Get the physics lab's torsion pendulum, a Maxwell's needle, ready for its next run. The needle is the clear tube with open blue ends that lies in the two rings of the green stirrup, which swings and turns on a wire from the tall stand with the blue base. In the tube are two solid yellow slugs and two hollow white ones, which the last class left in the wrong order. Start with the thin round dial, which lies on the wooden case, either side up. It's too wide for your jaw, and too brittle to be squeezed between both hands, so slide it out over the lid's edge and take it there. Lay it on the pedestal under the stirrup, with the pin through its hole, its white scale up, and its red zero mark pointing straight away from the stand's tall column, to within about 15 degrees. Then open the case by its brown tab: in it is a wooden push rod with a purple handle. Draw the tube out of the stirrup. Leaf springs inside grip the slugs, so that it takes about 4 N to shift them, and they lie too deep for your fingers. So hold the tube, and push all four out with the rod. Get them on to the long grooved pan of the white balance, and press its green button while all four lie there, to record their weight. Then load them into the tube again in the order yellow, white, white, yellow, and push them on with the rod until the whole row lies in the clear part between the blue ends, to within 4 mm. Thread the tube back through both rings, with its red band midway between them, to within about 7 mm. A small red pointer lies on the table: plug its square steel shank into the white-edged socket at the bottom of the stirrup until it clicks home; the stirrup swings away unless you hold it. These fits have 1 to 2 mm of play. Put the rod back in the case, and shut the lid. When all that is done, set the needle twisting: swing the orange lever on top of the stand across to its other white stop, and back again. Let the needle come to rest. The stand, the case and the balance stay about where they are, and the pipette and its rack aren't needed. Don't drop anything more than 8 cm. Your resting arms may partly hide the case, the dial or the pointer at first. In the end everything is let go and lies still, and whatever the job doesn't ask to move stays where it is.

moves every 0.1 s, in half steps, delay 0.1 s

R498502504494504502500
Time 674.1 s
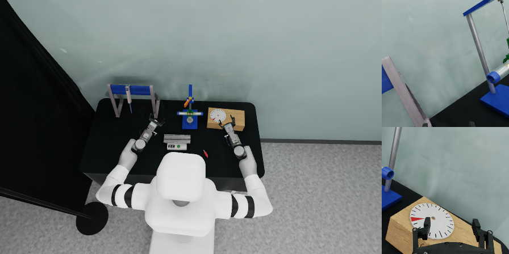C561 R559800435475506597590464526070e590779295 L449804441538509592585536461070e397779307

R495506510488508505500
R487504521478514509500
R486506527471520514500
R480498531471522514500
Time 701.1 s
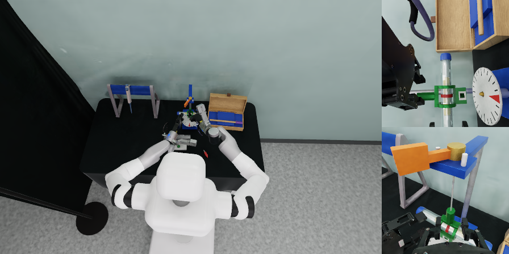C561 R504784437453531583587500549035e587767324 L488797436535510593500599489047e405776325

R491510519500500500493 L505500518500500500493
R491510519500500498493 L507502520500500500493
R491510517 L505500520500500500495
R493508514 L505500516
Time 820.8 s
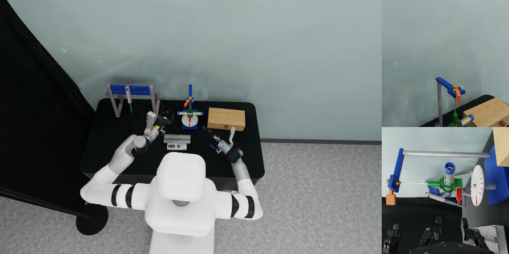C561 R522799414429500571500600500034e581786291 L474753412553514584585500447029e382766306

L488502493498504500500
L489500491498506500500
L488500493
L494502496
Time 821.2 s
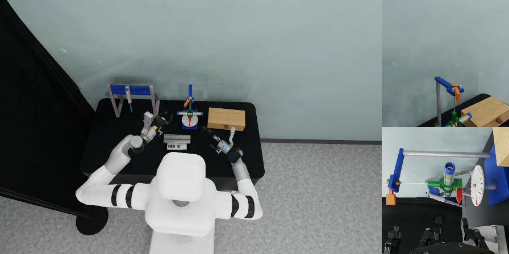C561 R522798414429500571500600500034e581786291 L471753411555514582583500444029e379763303

L502502496
L504502496
L504502498
L504500498
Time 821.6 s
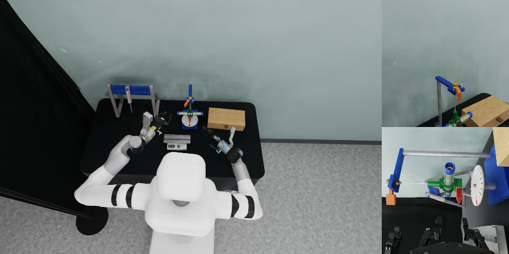C561 R522798414429500571500600500034e581786291 L471753411555514582583500444029e379763303

L504500498
hold
hold
hold
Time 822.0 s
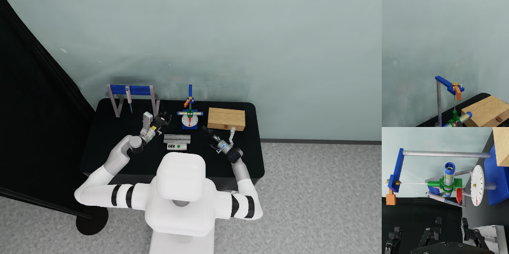C561 R522798414429500571500600500034e581786291 L471753410555514582583500444029e379763303

hold
hold
hold
hold
